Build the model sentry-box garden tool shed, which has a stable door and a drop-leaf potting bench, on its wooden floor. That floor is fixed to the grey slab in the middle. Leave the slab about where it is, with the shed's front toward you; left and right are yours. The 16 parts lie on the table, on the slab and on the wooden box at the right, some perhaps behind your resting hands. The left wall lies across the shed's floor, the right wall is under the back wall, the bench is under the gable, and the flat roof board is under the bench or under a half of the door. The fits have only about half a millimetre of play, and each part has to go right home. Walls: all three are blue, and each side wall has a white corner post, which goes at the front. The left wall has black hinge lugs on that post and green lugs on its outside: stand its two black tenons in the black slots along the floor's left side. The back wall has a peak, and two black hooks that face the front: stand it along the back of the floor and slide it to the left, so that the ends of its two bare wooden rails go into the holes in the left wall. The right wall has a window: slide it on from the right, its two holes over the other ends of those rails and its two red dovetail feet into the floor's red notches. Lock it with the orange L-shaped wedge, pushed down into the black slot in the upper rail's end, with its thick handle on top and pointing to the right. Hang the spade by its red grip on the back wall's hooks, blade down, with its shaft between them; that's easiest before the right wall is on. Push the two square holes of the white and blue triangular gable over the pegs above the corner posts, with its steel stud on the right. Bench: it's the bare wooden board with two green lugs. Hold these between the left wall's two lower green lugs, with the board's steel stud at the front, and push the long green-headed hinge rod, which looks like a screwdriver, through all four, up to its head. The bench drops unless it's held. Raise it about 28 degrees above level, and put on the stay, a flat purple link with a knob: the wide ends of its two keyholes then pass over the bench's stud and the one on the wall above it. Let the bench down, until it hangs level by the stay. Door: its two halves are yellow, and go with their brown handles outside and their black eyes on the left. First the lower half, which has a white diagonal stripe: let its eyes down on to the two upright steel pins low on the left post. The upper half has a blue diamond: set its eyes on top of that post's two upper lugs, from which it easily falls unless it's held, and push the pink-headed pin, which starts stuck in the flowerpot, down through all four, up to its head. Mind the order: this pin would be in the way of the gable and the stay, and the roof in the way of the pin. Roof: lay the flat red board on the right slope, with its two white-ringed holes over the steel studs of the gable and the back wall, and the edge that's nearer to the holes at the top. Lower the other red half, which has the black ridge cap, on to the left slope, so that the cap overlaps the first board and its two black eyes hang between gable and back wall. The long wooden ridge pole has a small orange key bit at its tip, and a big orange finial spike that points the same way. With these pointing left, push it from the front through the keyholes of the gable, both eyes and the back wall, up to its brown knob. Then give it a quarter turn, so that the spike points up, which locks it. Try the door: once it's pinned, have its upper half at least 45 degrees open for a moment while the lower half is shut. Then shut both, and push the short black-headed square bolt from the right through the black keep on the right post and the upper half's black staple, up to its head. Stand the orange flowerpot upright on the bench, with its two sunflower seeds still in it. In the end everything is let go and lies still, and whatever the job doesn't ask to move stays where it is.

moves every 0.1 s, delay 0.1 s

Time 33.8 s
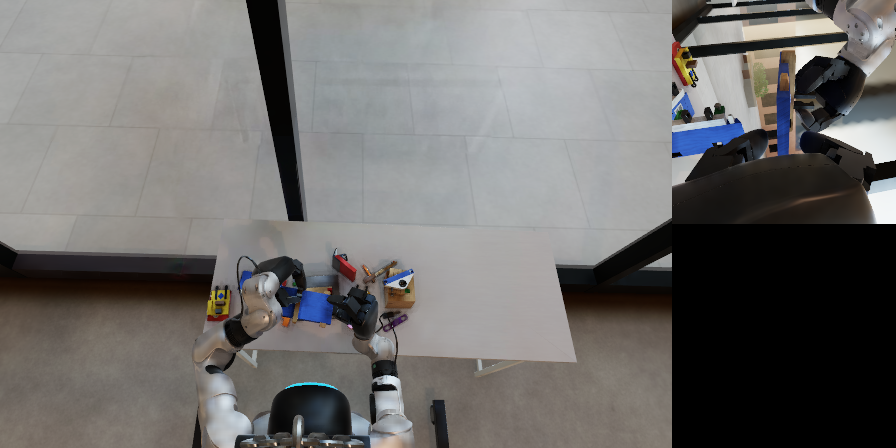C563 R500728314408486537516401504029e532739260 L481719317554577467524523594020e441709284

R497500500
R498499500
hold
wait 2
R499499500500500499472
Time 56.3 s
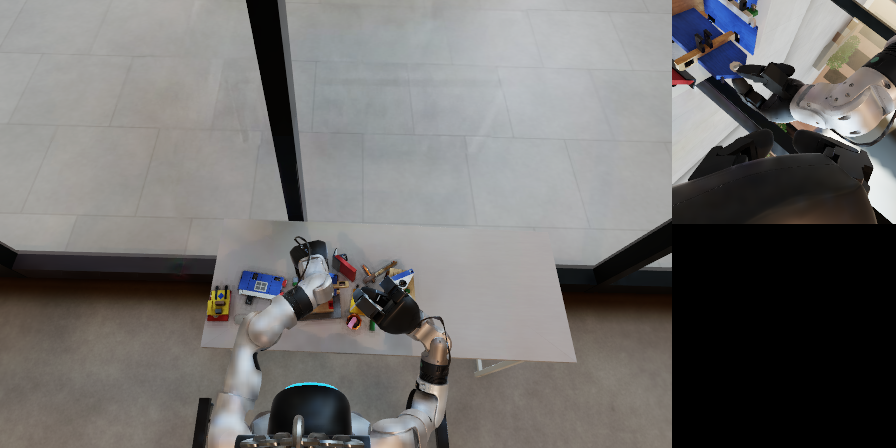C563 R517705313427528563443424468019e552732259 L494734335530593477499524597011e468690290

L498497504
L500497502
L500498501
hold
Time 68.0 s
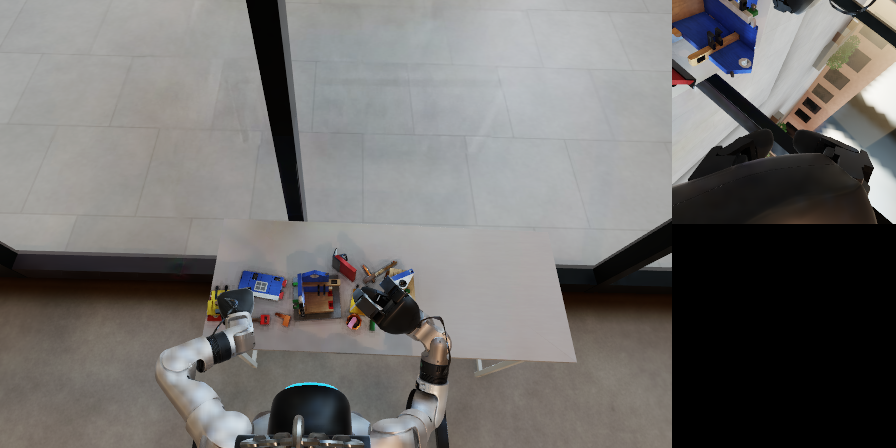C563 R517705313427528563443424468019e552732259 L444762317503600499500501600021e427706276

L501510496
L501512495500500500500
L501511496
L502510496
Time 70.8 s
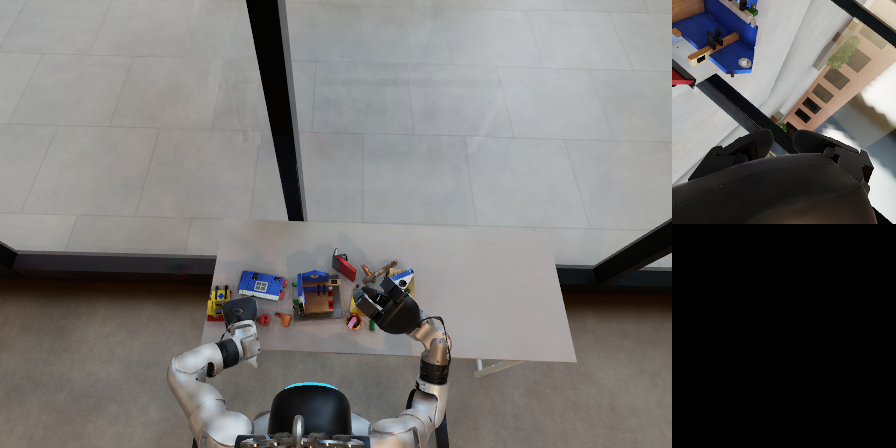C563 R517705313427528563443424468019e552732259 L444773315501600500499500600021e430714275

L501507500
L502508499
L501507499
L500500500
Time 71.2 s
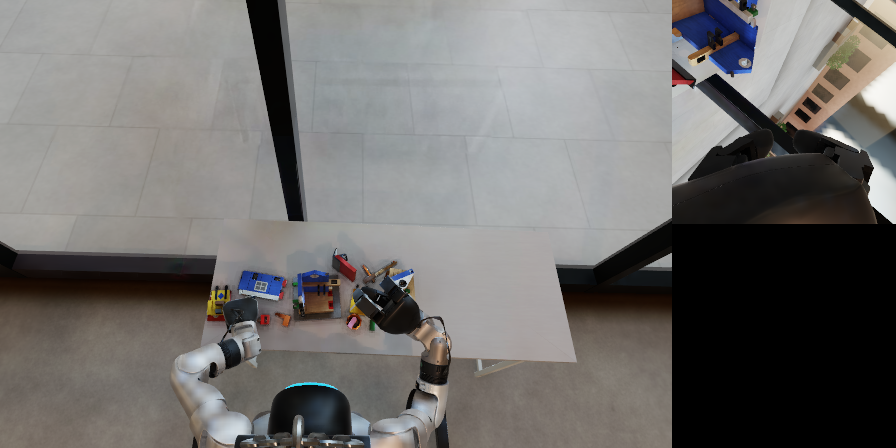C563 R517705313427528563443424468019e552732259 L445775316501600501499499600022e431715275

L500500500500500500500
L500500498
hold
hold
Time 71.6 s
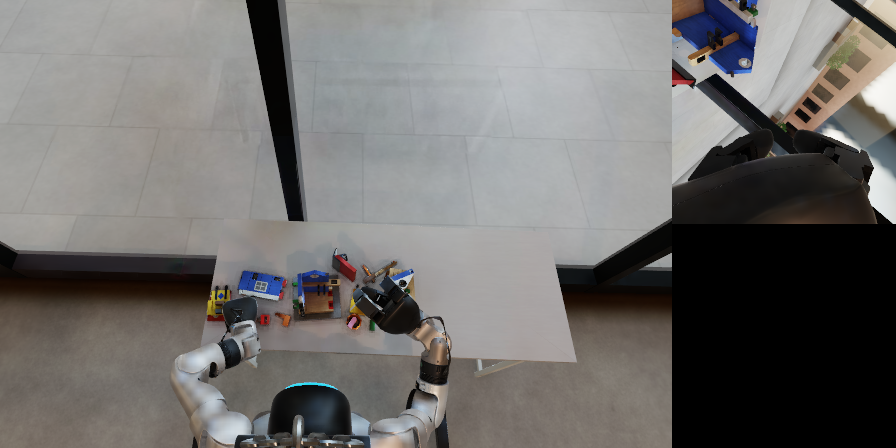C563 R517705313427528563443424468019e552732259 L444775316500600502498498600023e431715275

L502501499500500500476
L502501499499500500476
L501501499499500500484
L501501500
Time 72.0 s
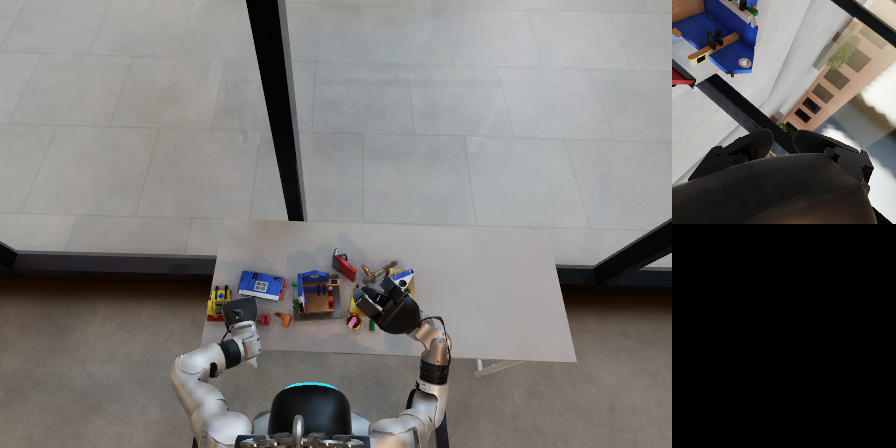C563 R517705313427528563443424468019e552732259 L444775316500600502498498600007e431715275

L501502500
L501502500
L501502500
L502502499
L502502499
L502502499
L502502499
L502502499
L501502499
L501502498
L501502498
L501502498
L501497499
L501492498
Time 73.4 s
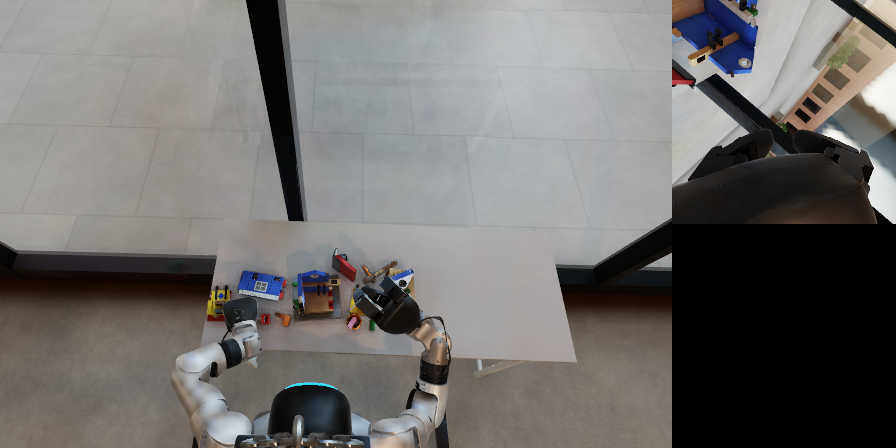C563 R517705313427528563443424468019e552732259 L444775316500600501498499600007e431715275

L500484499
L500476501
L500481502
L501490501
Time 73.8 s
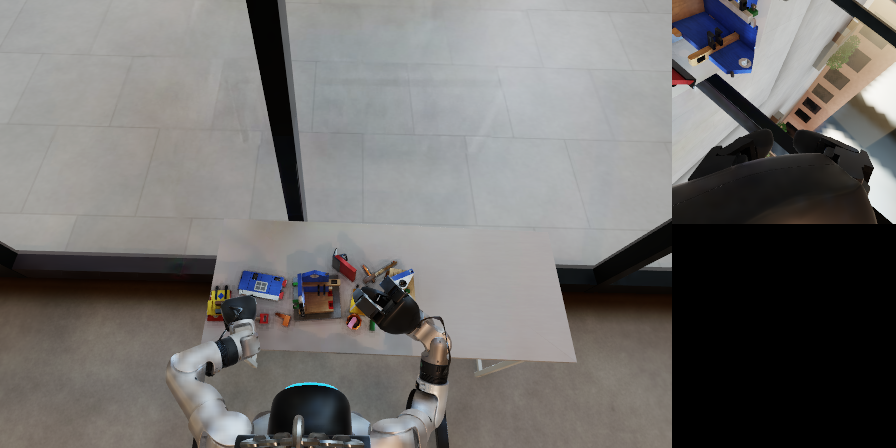C563 R517705313427528563443424468019e552732259 L444770316500600500498500600007e429712275

L501497501
L499497502
L500497502
L500497502
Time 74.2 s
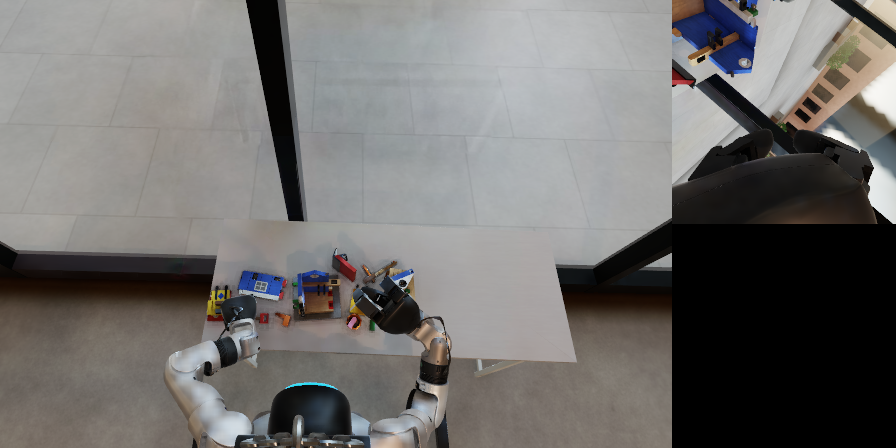C563 R517705313427528563443424468019e552732259 L444769315500600500498500600007e429712275

L499498502
L500498502
L499499502
hold
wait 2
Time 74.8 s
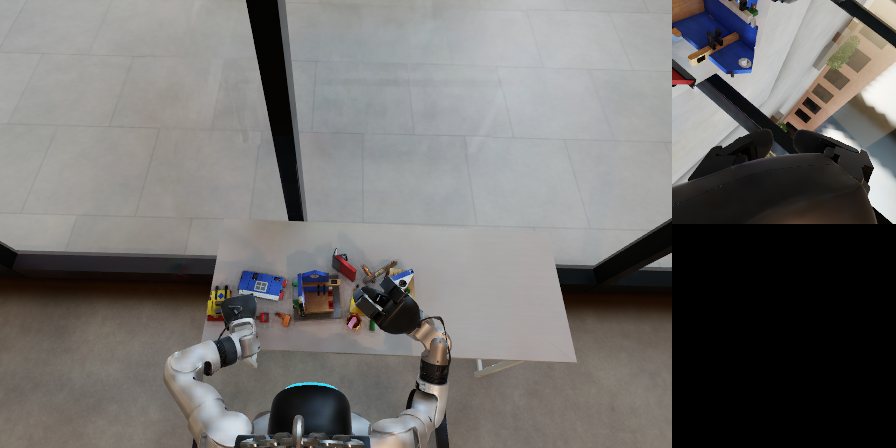C563 R517705313427528563443424468019e552732259 L444769316500600500498500600007e429711275

hold
R490489497499503499522 L502496500500501497496
R481478495498506497522 L505493500499502494496
R477471492498506498518 L507492500498503492496
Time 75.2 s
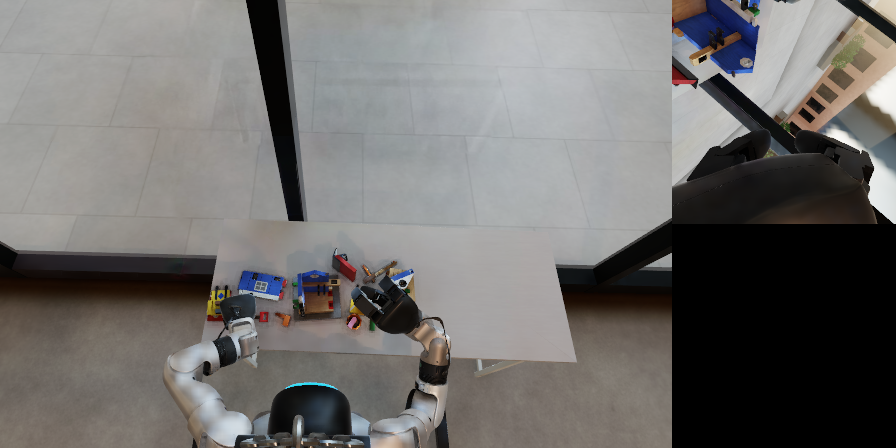C563 R515703313430530564441425471026e552732260 L444768316501600501498499600007e428711275

R471476492500507495512 L512490499497505488496
R464482492501509493509 L513487499496507486496
R466487493502509492507 L513487498496507486496
R466496492507510489506 L516485498495510485496
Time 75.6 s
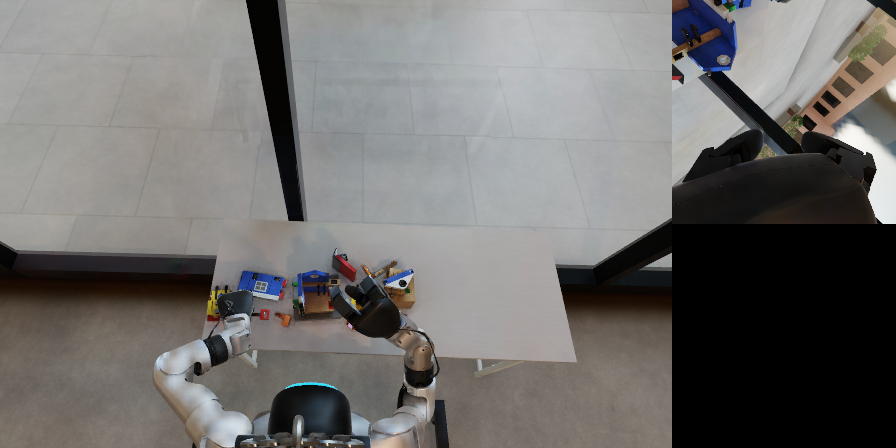C563 R505695311438535570434428477036e547734262 L446763317513599498503501600007e425706274

R464503491511510487505 L517483498494512484496
R464510488516509487505 L518479500494516484496
R467515487518507488505 L520479499494518484496
R472521486520504490505 L519479499493520486496
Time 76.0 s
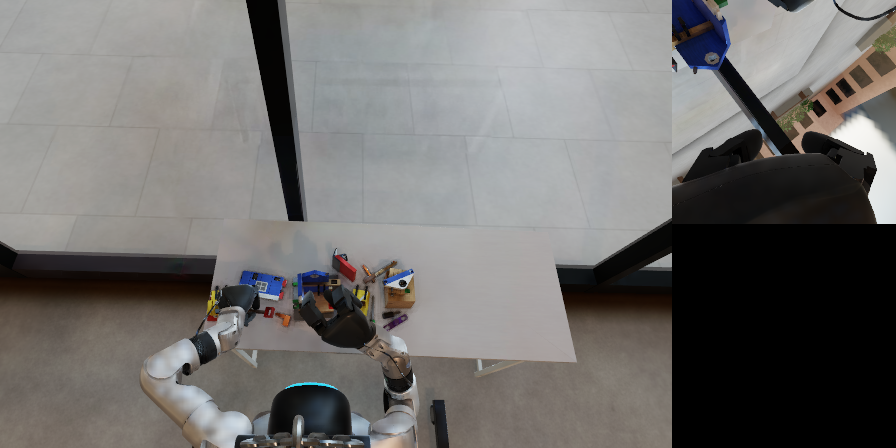C563 R493697307450533580423441476037e540737262 L451757317530595489517506598007e422700273

R474523485522501492500 L517478500494520488496
R478528485523498494500 L516478501494521491496
R480530484524496496500 L515478500494522493496
R485538486521494499500 L514479501495522495496
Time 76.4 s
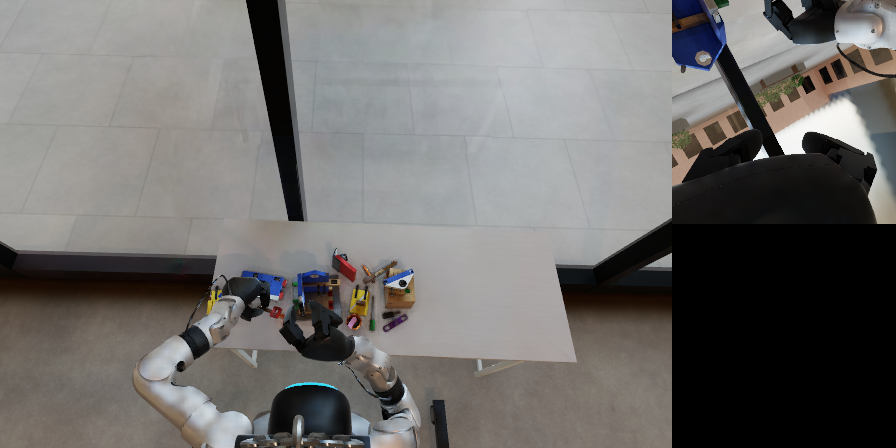C563 R485705303454517587416460463037e542736258 L457749317538589474541509591007e421696272

R489541486517493506500 L514479501495522497496
R499541491510496504500 L510485501497515498496
R504542492509496502500 L510484501497515499496
R503537493510495503500 L511482501497516500496
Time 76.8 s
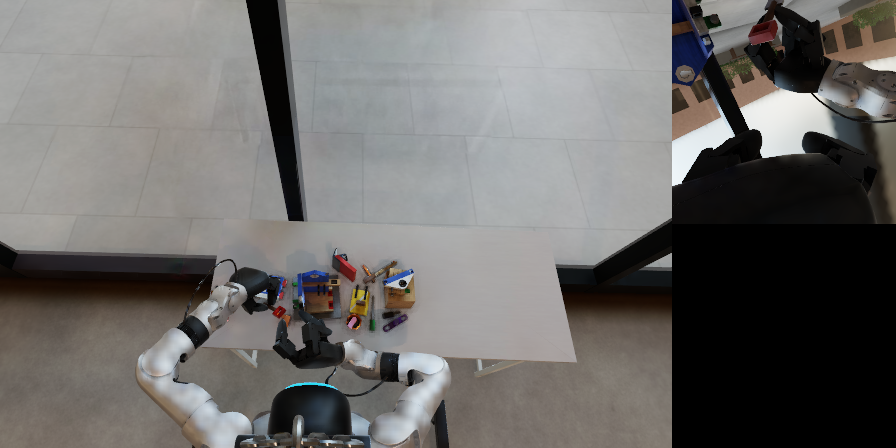C563 R481717300447499585420467449037e551720276 L461744318533586461561513578007e423694274

R501525497510496502500e486511500 L510484503498514500496
R498514506507498501500e485503507 L510484502498515501496
R495507512504498501500 L510482502497517503496
R494505510 L509485502498513502496
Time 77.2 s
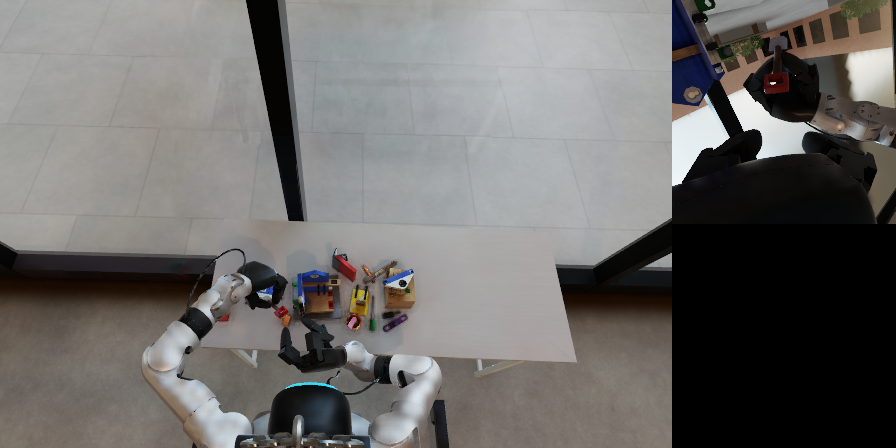C563 R481725300443491581424470443037e547723275 L464739318523585452574516565007e425693277

R497502506 L508486502499512503496e508501508
R499498502 L507487502499511503497
R499497501 L510485503499512503497
R498497500 L505489502499508502497
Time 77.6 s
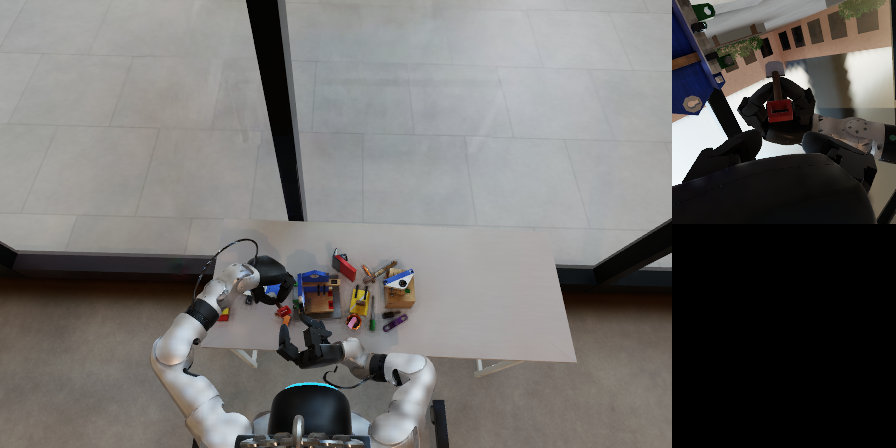C563 R480727301442491581424470442037e545724276 L467735318511585448582522552007e429692280

R498497500e496496506 L505490501500507502497
R499497501e497495506 L505490501500507502497
L507489501500507502497
L507490502500507503497
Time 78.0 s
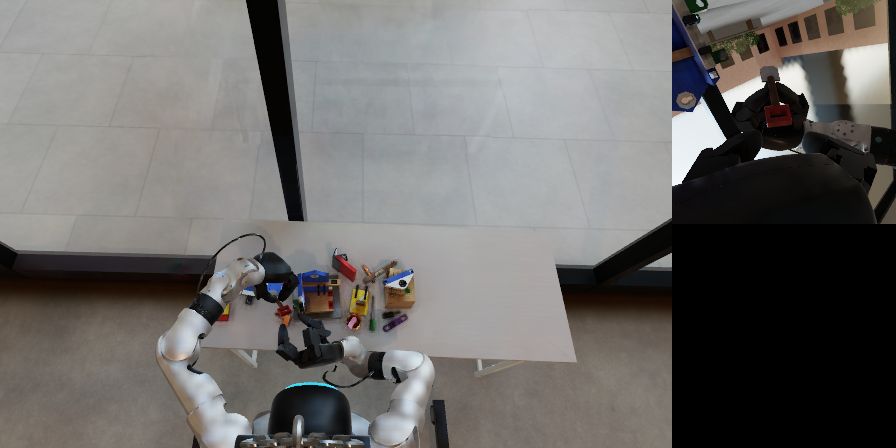C563 R479726301442488580425470441037e544723278 L468732319502585447586526544007e431691282

L507490502500507503497
L506492501499506502497
L503494501
L502496500
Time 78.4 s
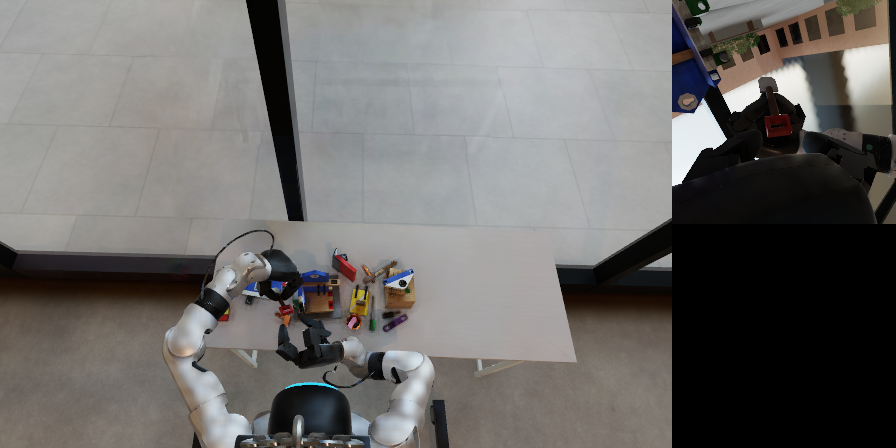C563 R479726301442489580425470441037e544723277 L470730319494584447588530538007e434691284

L502496501
L503496500
L503496501
L503497500
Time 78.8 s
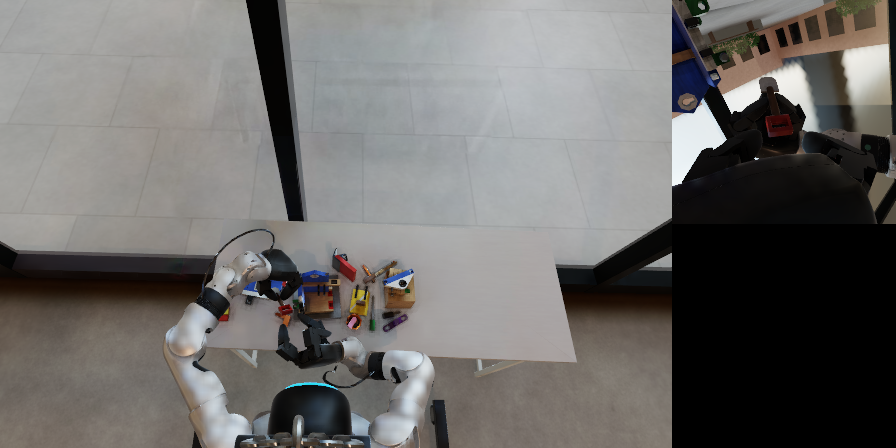C563 R479726301442489580425470441037e544723278 L469730319493584447588531537007e434690284

L502498500
hold
hold
hold
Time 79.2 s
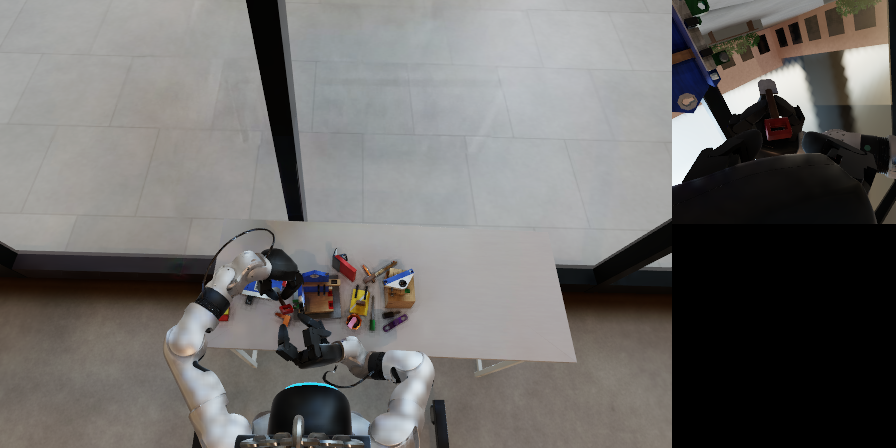C563 R479726301442489580425470441037e544723278 L470729319494584446588530537007e434690284

R497499505499501499500
R495499509
R495499510
R496499510498501499500
R496499508
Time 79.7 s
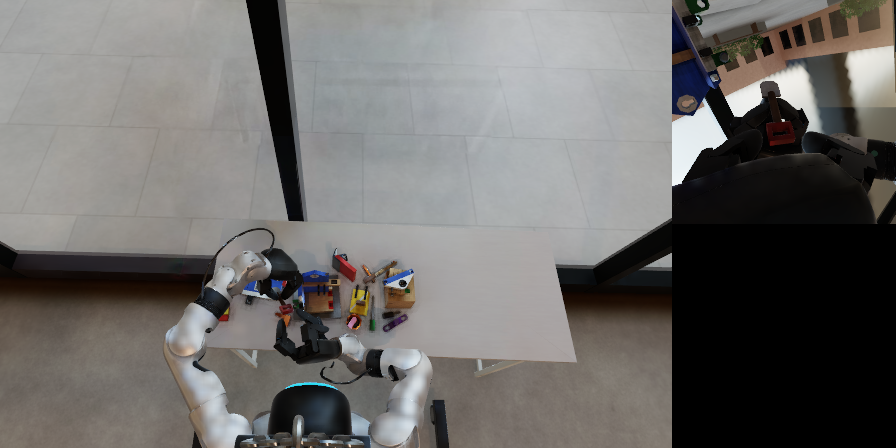C563 R478726304443490581424470443037e543722279 L470729319494584446588530537007e434690284

R496499508
R497499507499500499500
R497498507
R497498507499500499500
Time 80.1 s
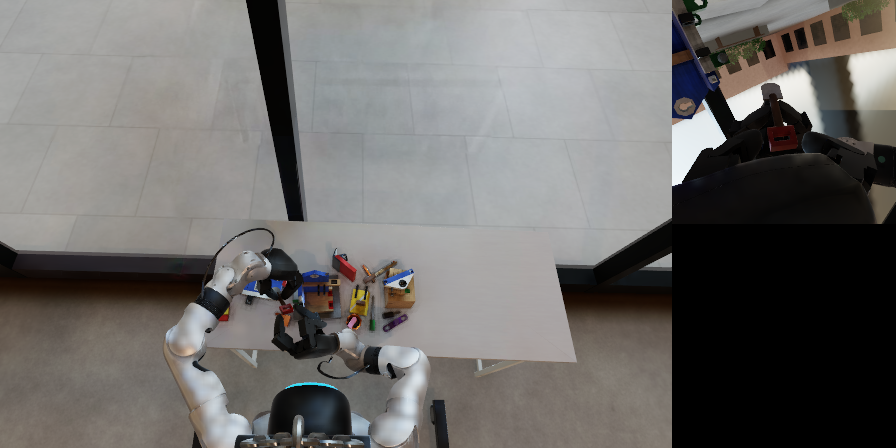C563 R477726306443492582423470444037e542722279 L470729319494584446588529537007e434690284

R498499506
R499499503
hold
hold
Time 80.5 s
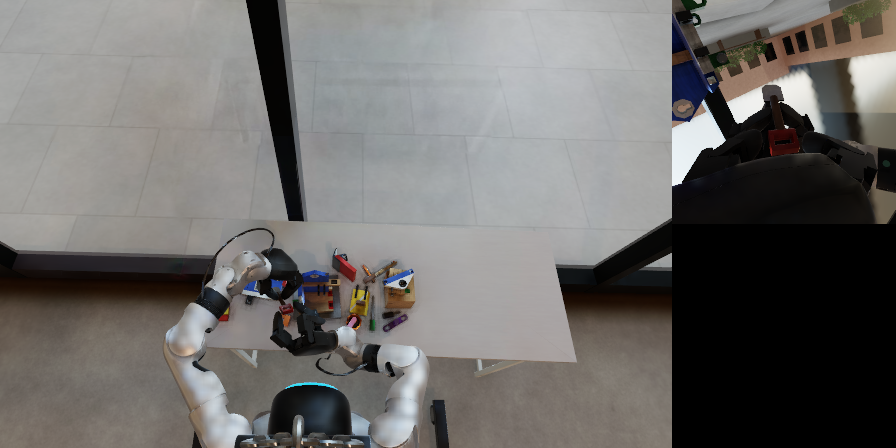C563 R476726308443494582423470444037e541721280 L470729319495584446588529537007e434690284

hold
hold
R500499500501500500461
R500499500500500500461
R500499500500500500473
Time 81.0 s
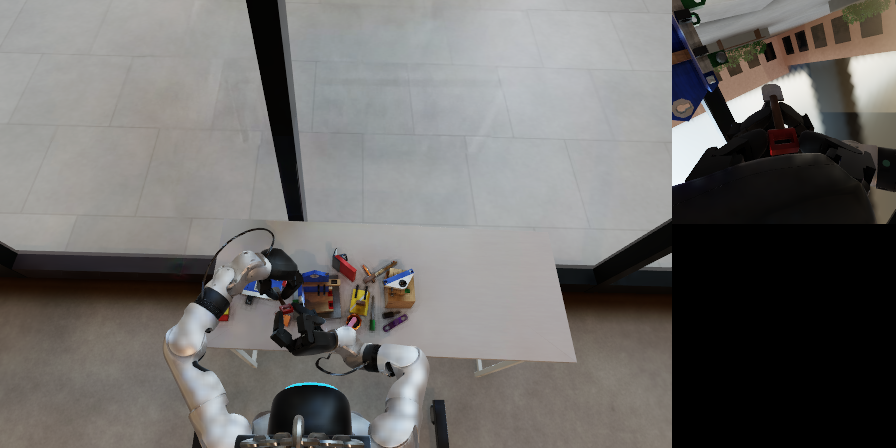C563 R476726308443493582423470444028e541721280 L470729319495584447588529537007e434690284

R500499500500500500478
R500500500500500500478
R500499500500500500478
hold
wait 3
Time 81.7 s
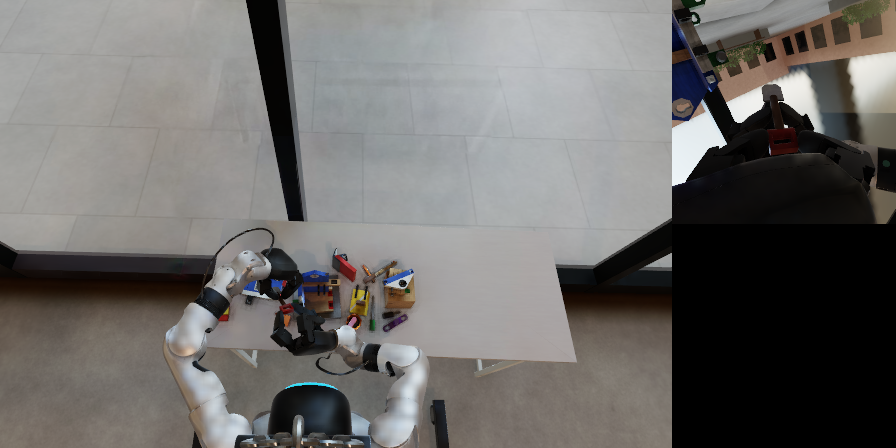C563 R476725308443494582423470444026e541721280 L470729319495584447588529538007e434690284

L500500500500500500520
L500500500500500500520
L500500500500500500513
L500500500500500500510
L500500500500500500508
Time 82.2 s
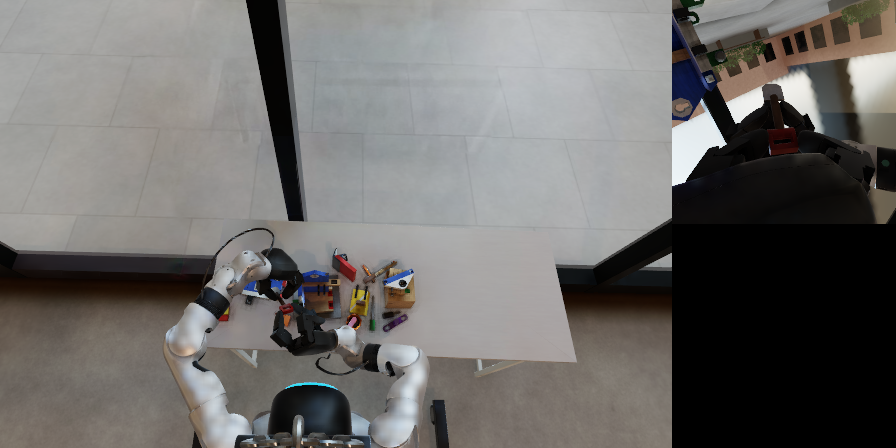C563 R476725308443494582423470444026e541721280 L470729319495584447588529537014e434690284

L500500500500500500507
L500500500500500500506
L500500500500500500505
L500500500500500500505
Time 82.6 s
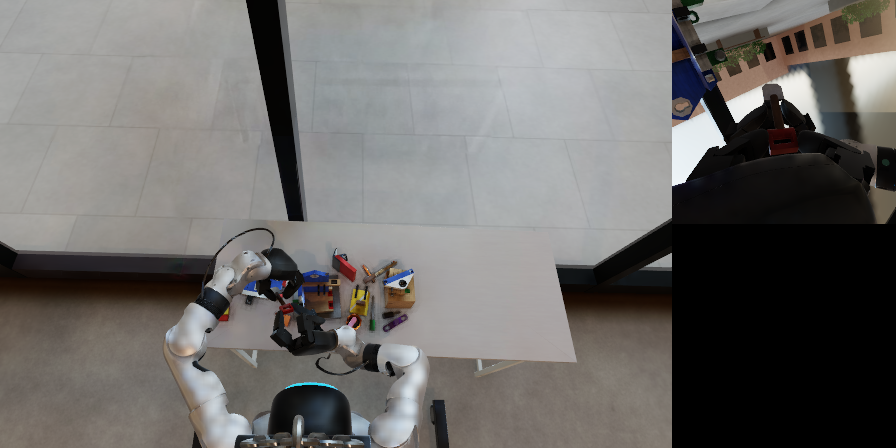C563 R476725308443493582423470444026e541721280 L470729319495584447588529537017e434690284

L500500500500500500505
L500500500500500500505
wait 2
L500497502
L500494504
L501490507
L501486509
L501484510
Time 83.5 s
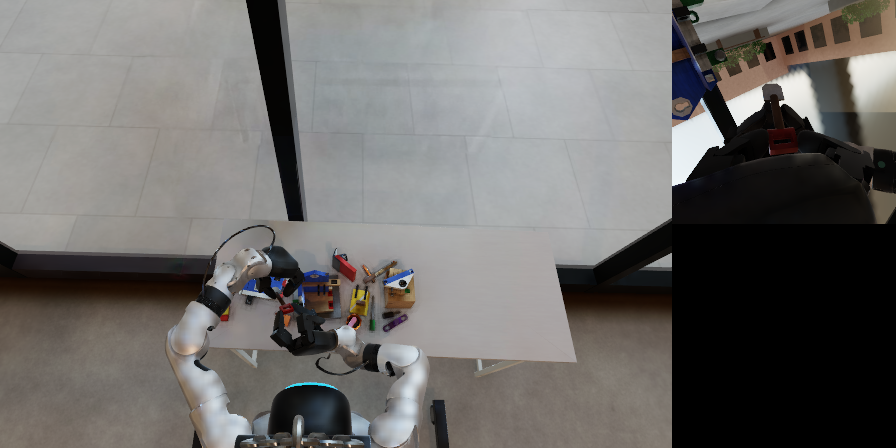C563 R476725308443493582423470444026e541721280 L471726321494584447588530537017e436690285

L500484510
L500489507
L499495503
L499498501
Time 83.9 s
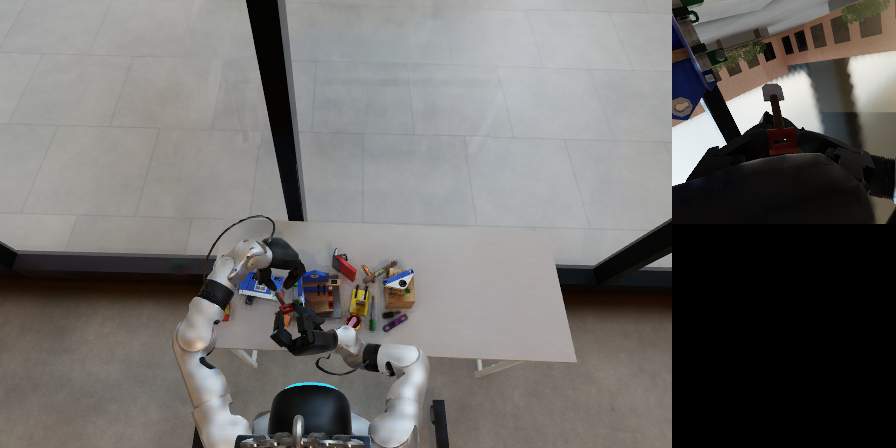C563 R476725308443493582423470444026e542721280 L471723323494584447588530537018e439689286

hold
hold
R515498499 L500498498499500494500
R530495498 L499497495498501488500
R536493496 L499496494497501485500
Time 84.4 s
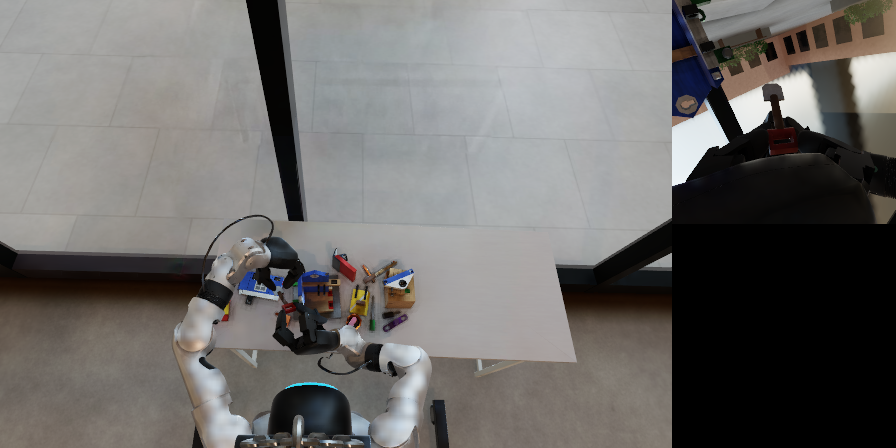C563 R479725308444494582422471445026e544720279 L470722323497584446589527537018e438689286

R535493495 L499496493498501484500
R537494496 L499495493498500483500
R537494498 L498495493498500484500
R537496499 L500495492499500483500
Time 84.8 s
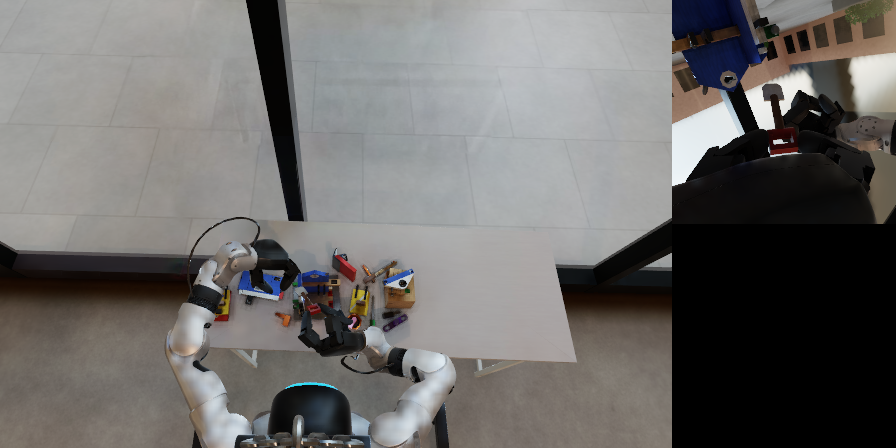C563 R493723307444493582422472444026e555716275 L469721321512581443592512537018e434691284

R538498500498500501490 L499495492500499483500
R537500501 L499495492500498484500
R532502502491501497490 L500493490500497481500
R528504503485502493490 L499492489501495479500
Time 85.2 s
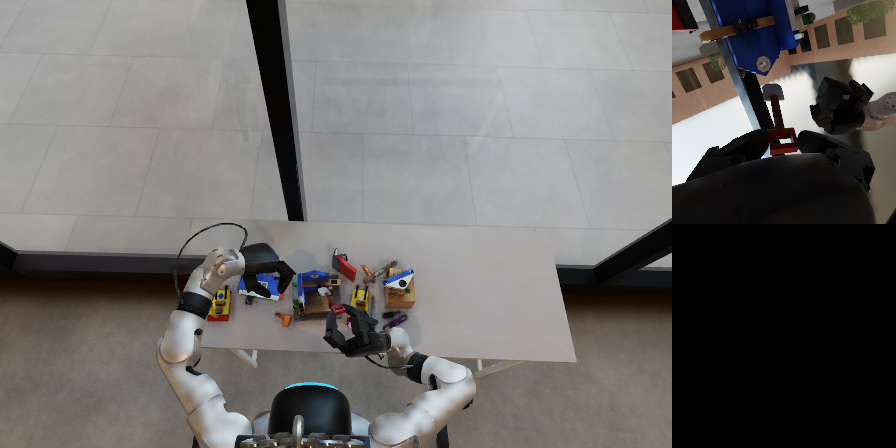C563 R506723307444495583421472445026e562712270 L468720319529577443592495539018e430694281

R521507504480503491490 L498492488502493477500
R512509503478503491490e513482487 L499491488504492477500
R506511503477504491490e509485489 L499490487505490478500
R503509503478504490490 L499489486506489479500
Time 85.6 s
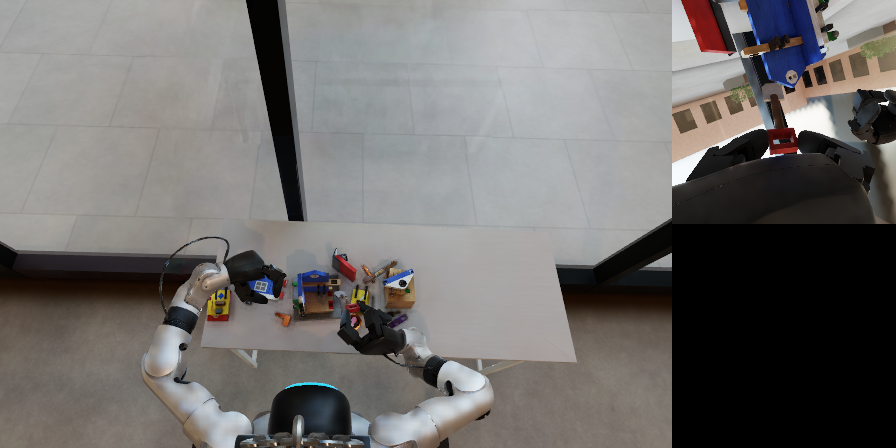C563 R514725309448518584416469455026e567704266 L466718315552568449583472548018e423696274

R499509503479503490490 L500489486507487481500
R498511503479503490490 L500489485508486483500
R497514503478504490490 L499490485510485486500
R496515504478505490490 L499491484510484488500e487493469
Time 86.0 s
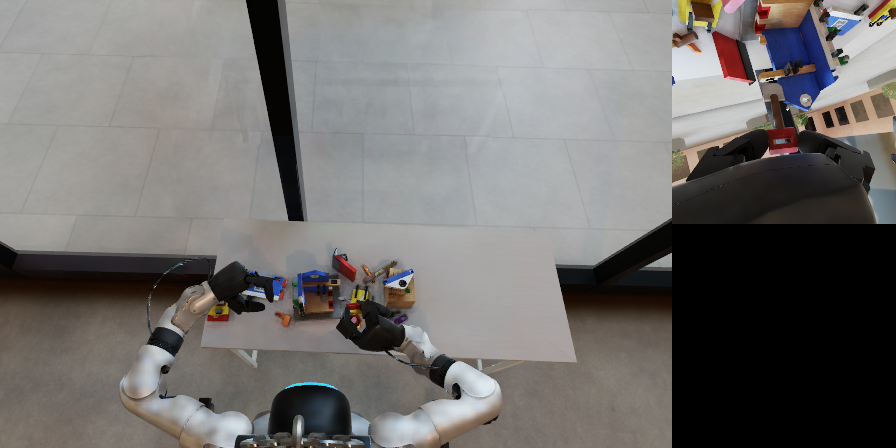C563 R514727311455543578411471465026e569699264 L464715311574559466565452558018e417694264

R493516505477505490490 L500491484511483491500
R491517506477505490490 L500489484513482493500
R486519508477504490490 L501491489510489497500
R482521509478504490490 L502498493504496498500
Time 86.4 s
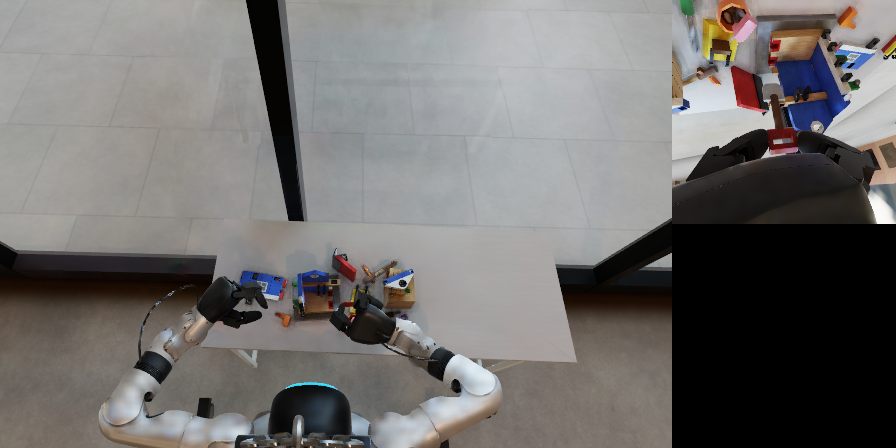C563 R511731313466566567406475476026e568696267 L462711306584554491547438563018e413690255

R479523511481504491490 L502501497
R480522512485504492490 L500503498
R482518511489504494490 L500503498
R486513510493503496490 L500503498
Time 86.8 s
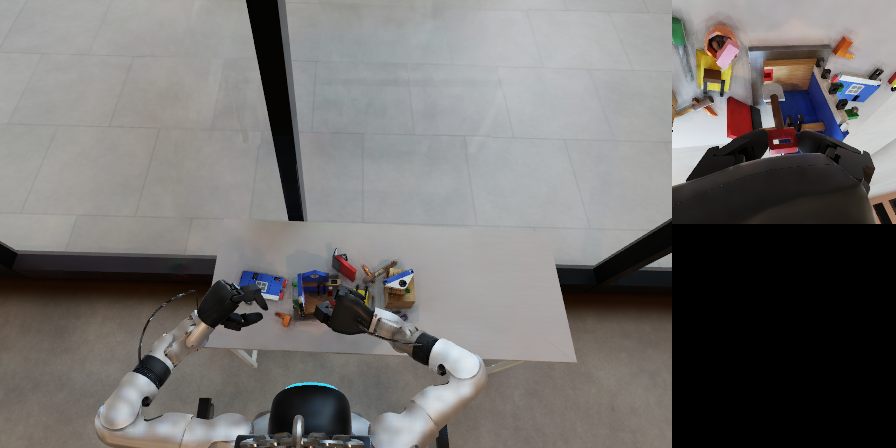C563 R502738316475581553403481483026e562698275 L463710305585552494545435562018e413689253

R488510508496503499490 L500502498
R490507507 L500502499
R492505507
R494504506499502500490
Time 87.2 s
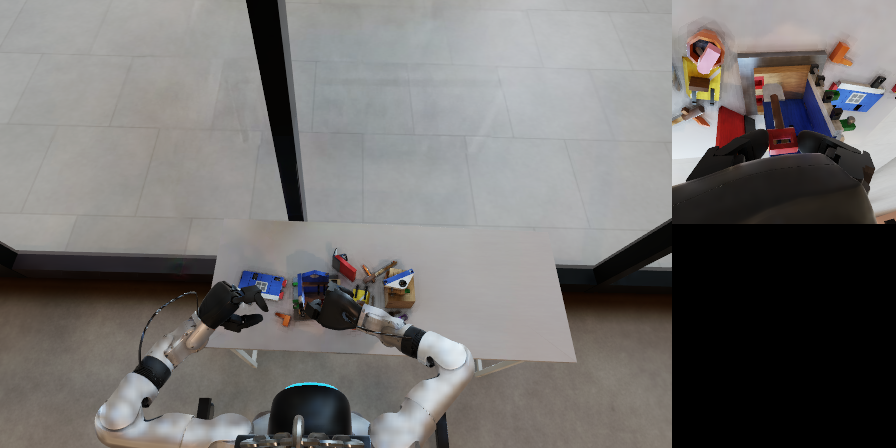C563 R498742318477584549403482485026e558701279 L463711304585553493545436562018e413689253

R496503504
R497502505
R497501507
R496502509
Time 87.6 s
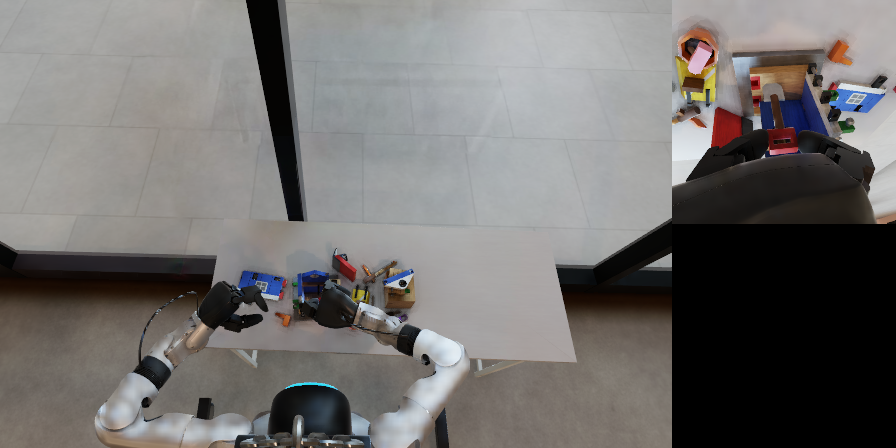C563 R496743319478585549402483486026e556702280 L463711304585553493545436562018e413689253

R496501508
R497498506
R499497504
R499497502
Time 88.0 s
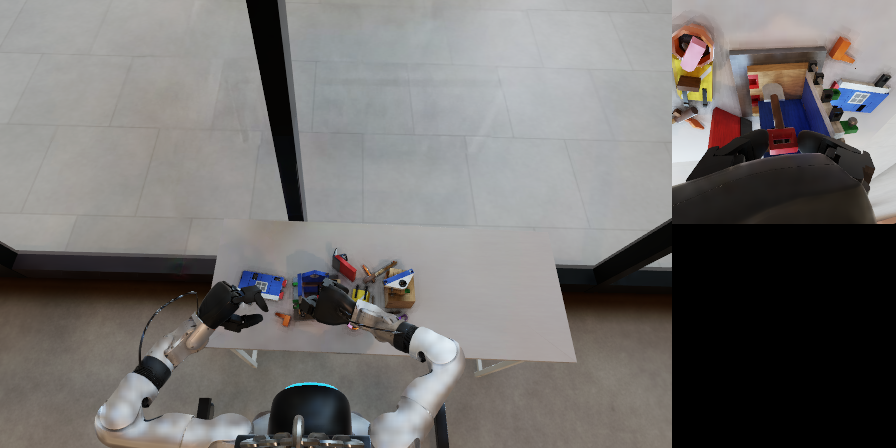C563 R495744321479585548402483487026e555702281 L463711304585553493545436562018e413689253

R499497502
R499497502
R499497502
R499497502
R499498501
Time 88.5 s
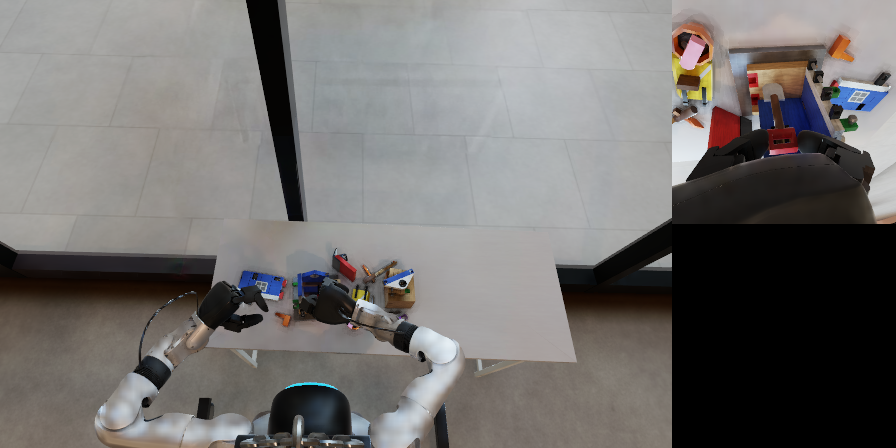C563 R495744321479585548402483487026e555702281 L463711304585553493545436562018e413689253

hold
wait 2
R499500502
R499500504499500499490
R500500503
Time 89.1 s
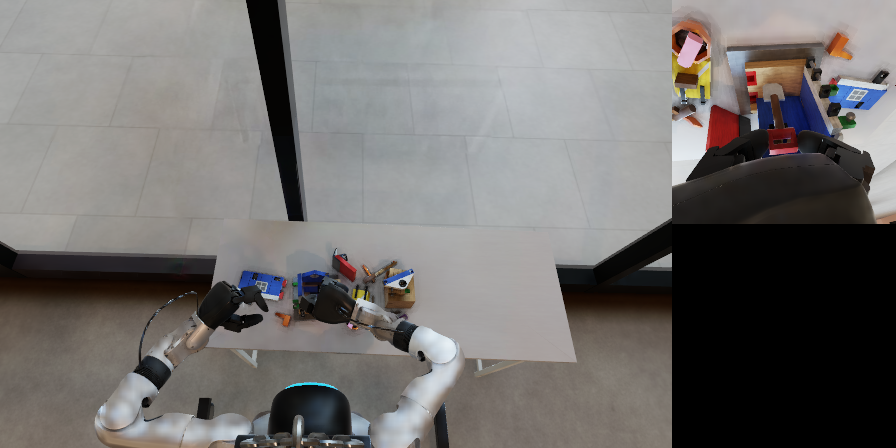C563 R495743321478585548402482487026e555702281 L463711304585553493545436562018e413689253

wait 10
R500500501
R500500501
R500501502
R499500504
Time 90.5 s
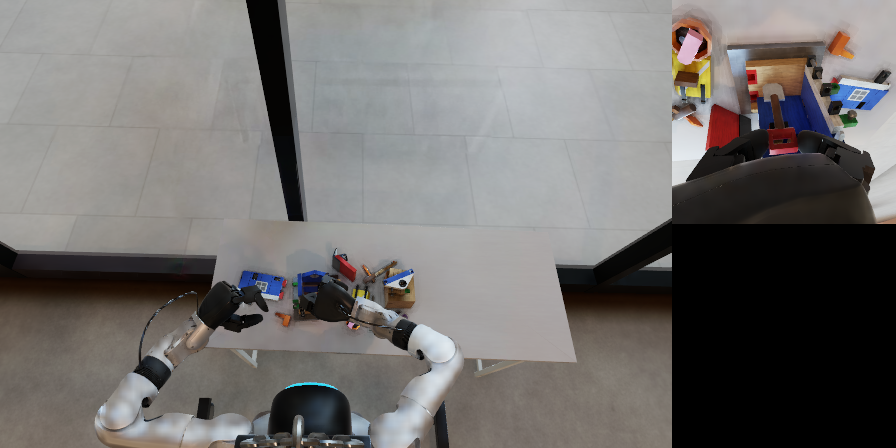C563 R495743322479585548402483487026e554702282 L463711304585553493545436562018e413689253

R499500505
R498500505
R498500505
R497500505
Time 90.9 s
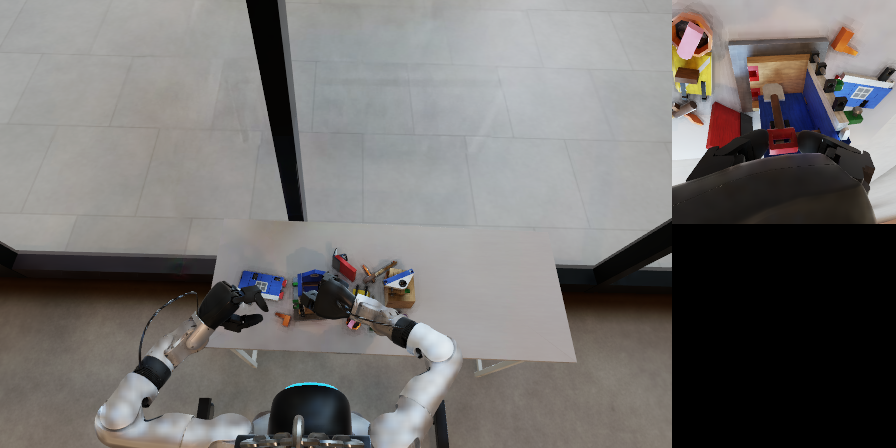C563 R495744324479585548402483487026e553702282 L463711304585553493545436562018e413689253

R497500505
R497500505
R498499504
R498499502
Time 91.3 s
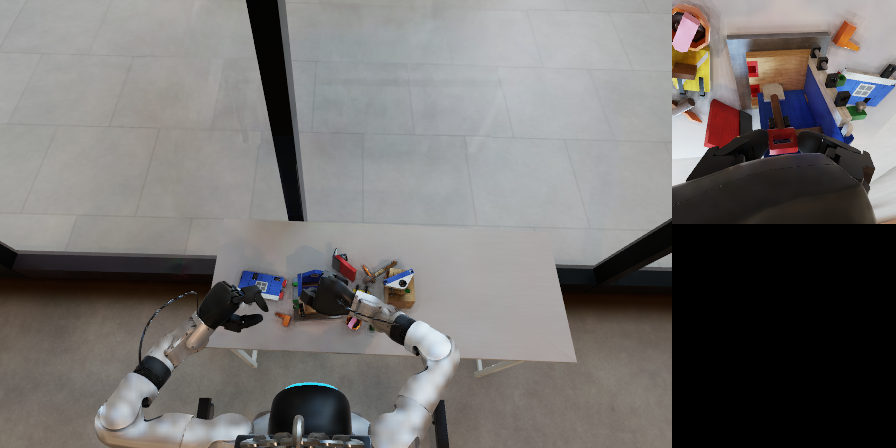C563 R495744326479585548402483488026e552702283 L463711304585553493545436562018e413689253

R498500500
R498500499
R498502499
R497504499
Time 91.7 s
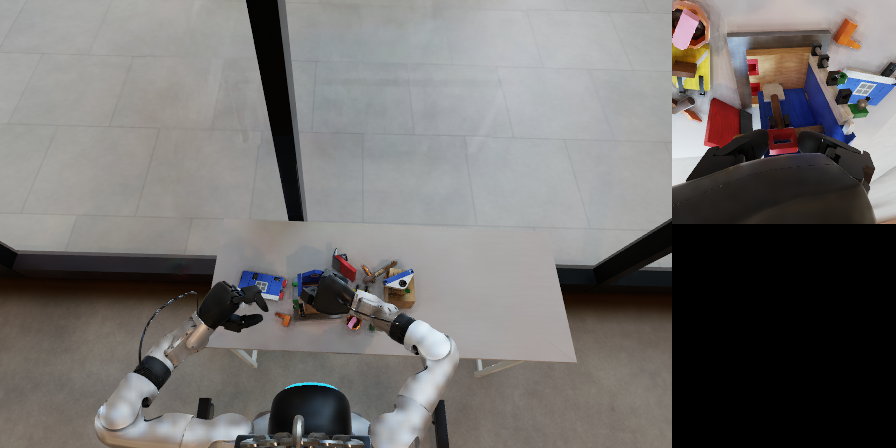C563 R495744326479585548402483487026e552702283 L463711304585553493545436562018e413689253

R498505500
R499506499
R500506499
R500506499
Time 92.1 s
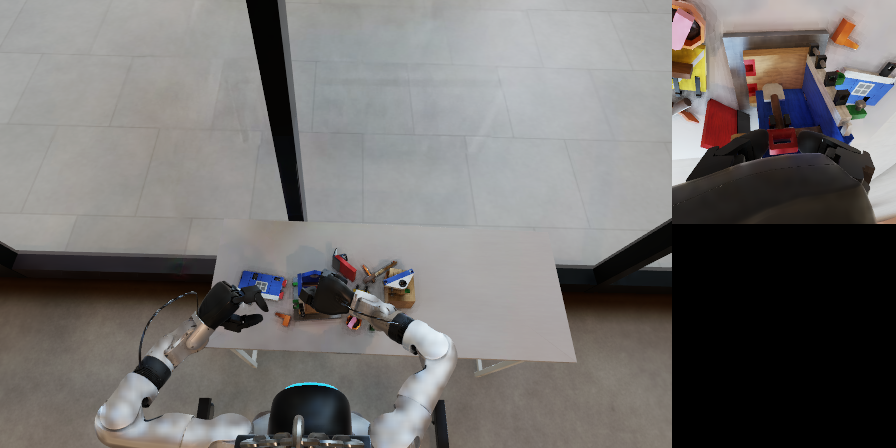C563 R494744326478585548402482487026e551703283 L463711304585553493545436562018e413689253

R500505499
R500504498
R500504498
R500504498
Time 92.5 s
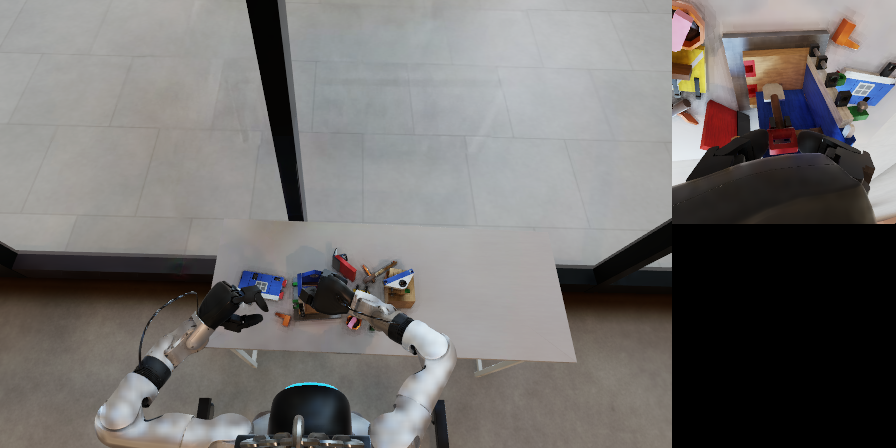C563 R494745327478585548402482488026e551703283 L463711304585553493545436562018e413689253

R500503499
R500502499
R500502499
R500502499
R500502499
R500500500
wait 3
R500500500500500500519
R500500500500500500519
